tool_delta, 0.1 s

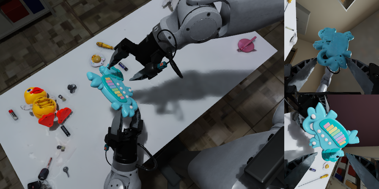R -57 482 221, -72 65 -23, -69 -71 15, 79. L -33 507 122, 9 -44 89, -49 -80 -35, 77. Camera 747, 0 95 31, 100 0 0

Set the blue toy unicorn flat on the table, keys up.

R499500507500500500501 L500500500500500500459
